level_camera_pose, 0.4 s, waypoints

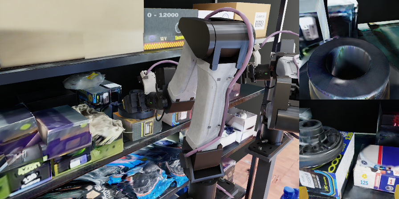R 319 208 867, -77 18 61, 62 0 78, 74. L -36 292 791, -54 28 80, 83 1 56, 91. Camera 420, 0 34 94, 100 0 0
R580552467423518561562500578074 L491573448446528580583501556091

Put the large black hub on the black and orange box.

R580552467423518561562500578075 L491573448447529580584501555094
